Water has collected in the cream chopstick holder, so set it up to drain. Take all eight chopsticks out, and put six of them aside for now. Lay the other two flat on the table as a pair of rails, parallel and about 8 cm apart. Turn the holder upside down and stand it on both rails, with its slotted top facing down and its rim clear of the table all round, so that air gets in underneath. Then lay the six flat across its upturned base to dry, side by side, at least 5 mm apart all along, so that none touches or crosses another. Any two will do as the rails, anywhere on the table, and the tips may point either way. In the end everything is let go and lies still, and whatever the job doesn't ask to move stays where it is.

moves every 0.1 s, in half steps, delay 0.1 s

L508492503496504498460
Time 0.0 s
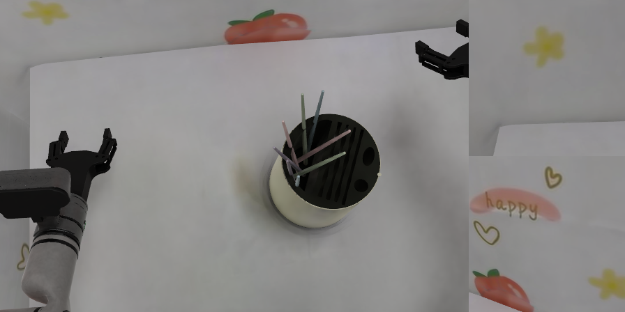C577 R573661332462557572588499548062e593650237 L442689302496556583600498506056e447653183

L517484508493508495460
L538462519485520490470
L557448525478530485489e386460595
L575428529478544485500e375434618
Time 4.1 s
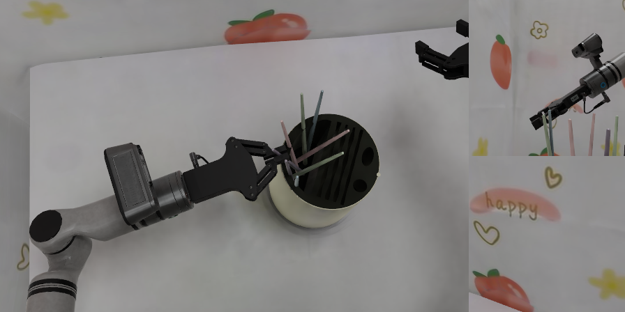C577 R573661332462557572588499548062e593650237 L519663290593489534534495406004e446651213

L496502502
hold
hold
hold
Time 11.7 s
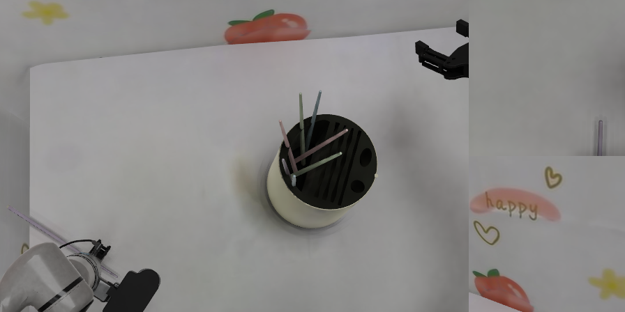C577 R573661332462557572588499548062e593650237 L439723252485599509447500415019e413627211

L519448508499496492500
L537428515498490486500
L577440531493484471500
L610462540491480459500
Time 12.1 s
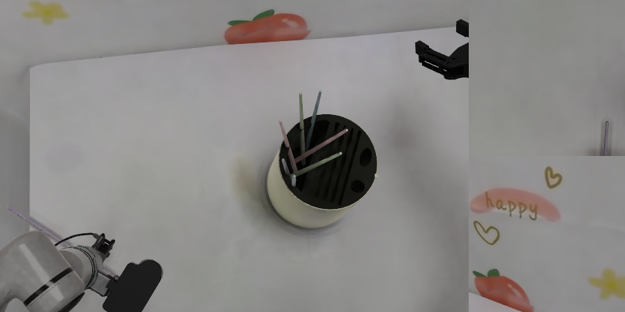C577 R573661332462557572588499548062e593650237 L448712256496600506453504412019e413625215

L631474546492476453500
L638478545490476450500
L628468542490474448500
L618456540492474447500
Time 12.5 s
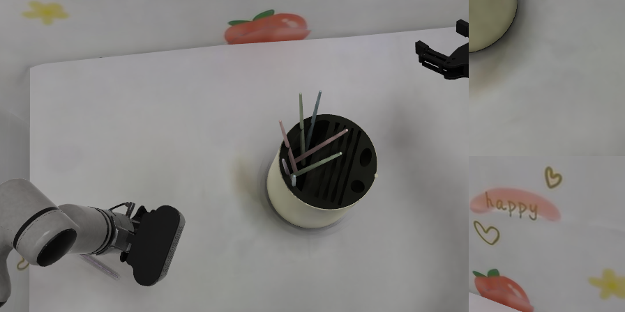C577 R573661332462557572588499548062e593650237 L476705266535594503475512404019e417628220

L597442534492474447500
L583434528490474448500
L563420526492474449500
L554410523494474447500
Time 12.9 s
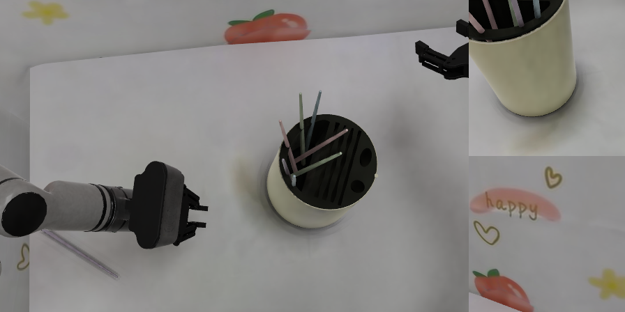C577 R573661332462557572588499548062e593650237 L492689273566575508498512401019e419632217

L536402518494474447500
L528396516494476449500
L519404512493478455500
L515414510495480459500
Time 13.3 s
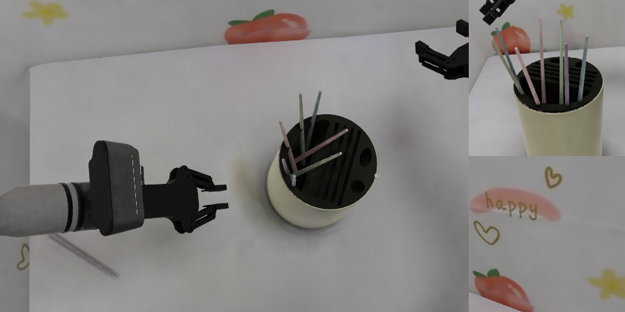C577 R573661332462557572588499548062e593650237 L498669276585549518517506402019e419635210

L511432507496484467500
L509444507497488473500
L507462505498492484500
L505476505499494490500e513514490
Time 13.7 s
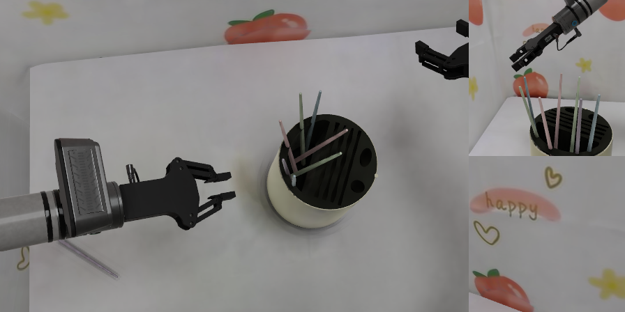C577 R573661332462557572588499548062e593650237 L500659277590536523525501403019e420638206

L502490502501496494500e511512495
hold
hold
hold
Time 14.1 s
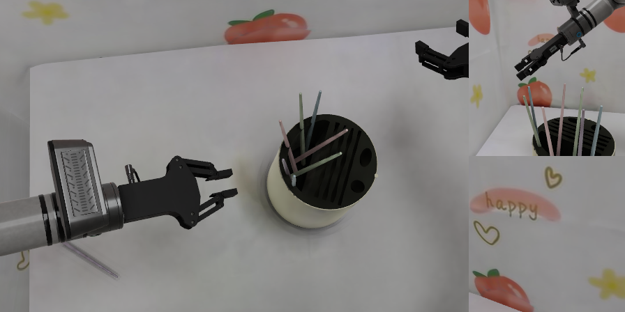C577 R573661332462557572588499548062e593650237 L500658277591534525526501404019e422640205

hold
L505504509499498494500
L510508519497496490500
L525520539495492477500
L537528557496490465500
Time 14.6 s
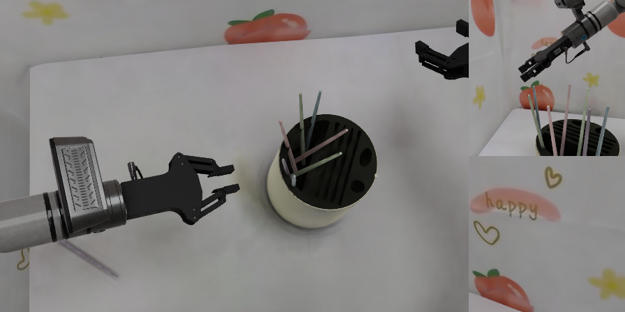C577 R573661332462557572588499548062e593650237 L501660282592527527529498404019e426642207

L547530560495488461500
L553524559495490461500
L557514545495494473500
L563504530496498485500
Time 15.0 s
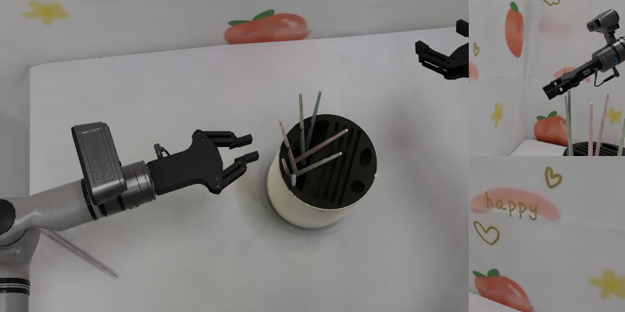C577 R573661332462557572588499548062e593650237 L510666293594506534534487407019e438647213

L552500522
L542502517
L527502509
L517502506
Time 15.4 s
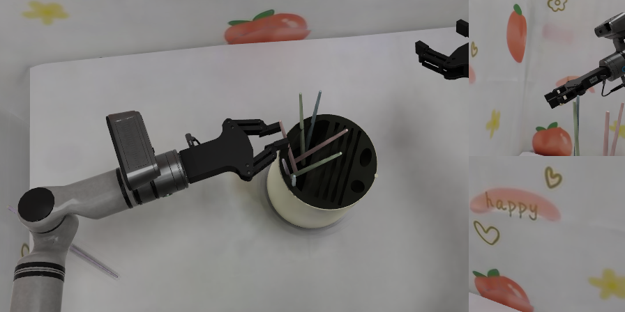C577 R573661332462557572588499548062e593650237 L519666297594503534534486407019e443648217

L508502503500500502481e489494505
L504502500500500502481e483492504
L493500505502498500490
L493502505500498500495
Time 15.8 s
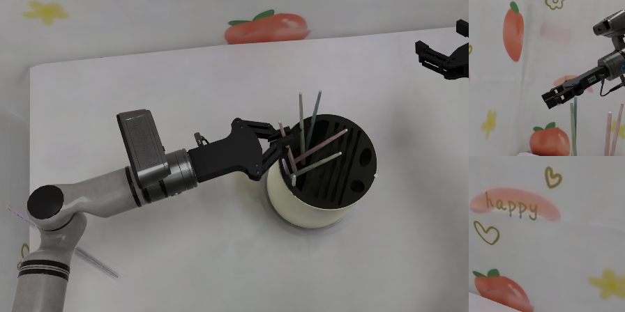C577 R573661332462557572588499548062e593650237 L520666296594504534534486407005e442647218

L496502503498500500495
L498502504500500502495
L498502504
hold
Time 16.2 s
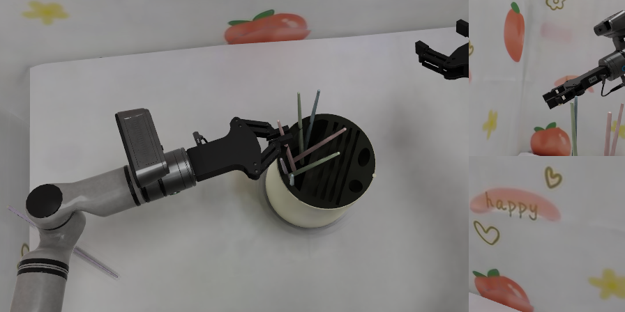C577 R573661332462557572588499548062e593650237 L520666297594504534534486407005e442647218

hold
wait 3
L498486502
L496470502
L492432501
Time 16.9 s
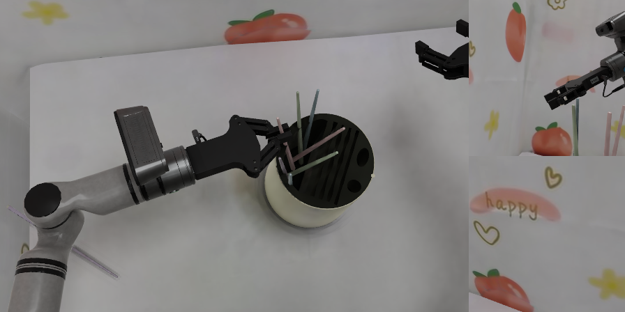C577 R573661332462557572588499548062e593650237 L520663298594504534534486407005e440646218

L490406503
L485382506
L483374506
L485382506
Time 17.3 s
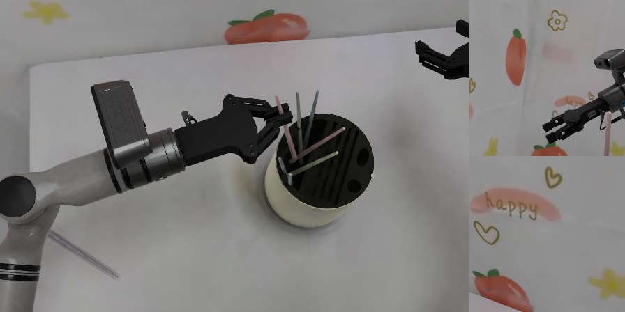C577 R573661332462557572588499548062e593650237 L517638299594504534534484407005e431641219

L487400505
L482434502503504508495
L476460499505508513495
L458518495505514527495
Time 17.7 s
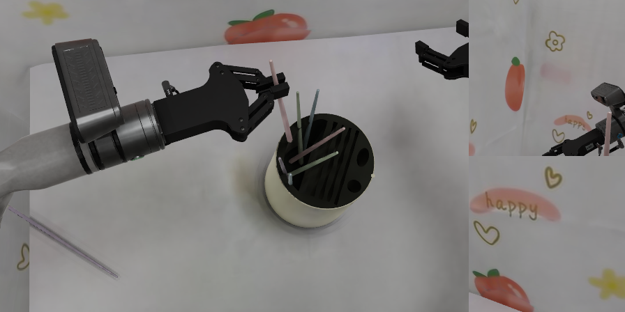C577 R573661332462557572588499548062e593650237 L513626300594508533533488407005e425634223

L446564494507518539495
L431598492508522547495
L425614489508526553495
L421618488507526555495
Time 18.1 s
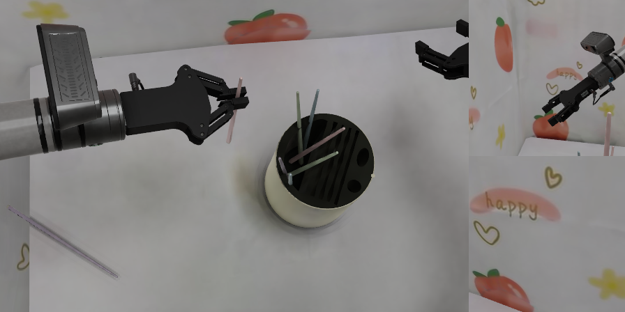C577 R573661332462557572588499548062e593650237 L498647299590540519519504402005e421622231

L421612488507526555495
L420610482507526555495
L420608478507526555495
L419604466508524553495
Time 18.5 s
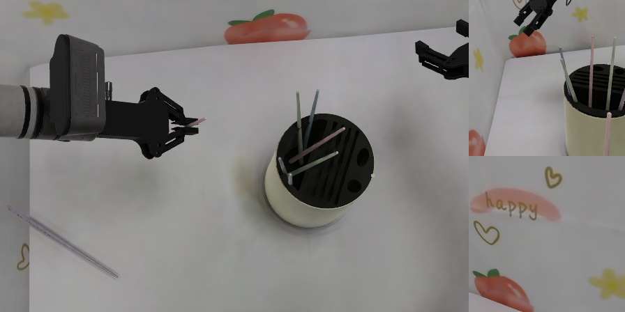C577 R573661332462557572588499548062e593650237 L481671295569572508497514401005e420615235

L418600458508524553495
L414596445509526556495
L413594437509526556495e478518465
L410590427510524554495e475524455
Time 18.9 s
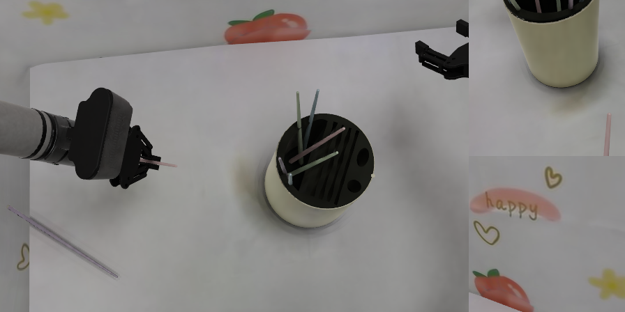C577 R573661332462557572588499548062e593650237 L464690284537593504473515405005e417615231

L411590417508524553495
L411584417508524553495
L411580421510524554495
L426578431509520545495
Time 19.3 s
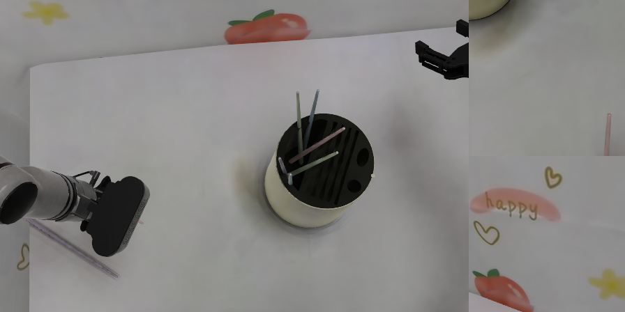C577 R573661332462557572588499548062e593650237 L448706270504600506455507411005e414619223

L440578442506516537495
L470572466503512523495
L490564481503508510495
L501546494
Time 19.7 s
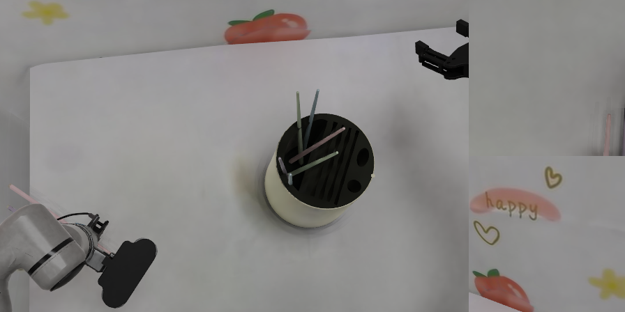C577 R573661332462557572588499548062e593650237 L438721262486598510447501415005e414625218

L503532492
L504514498500500500515
L504504497498500500515
L504500498498500500512
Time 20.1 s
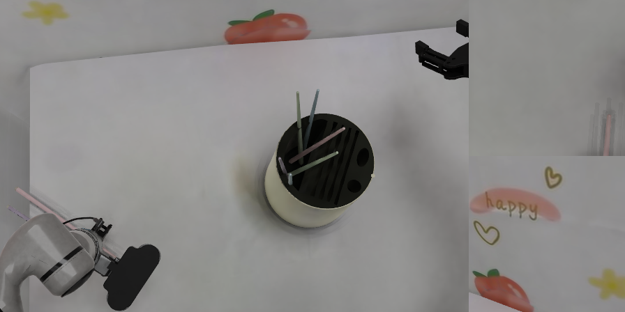C577 R573661332462557572588499548062e593650237 L438724262486598510447501415018e415627217

hold
L502500496
L502500496
L502500498
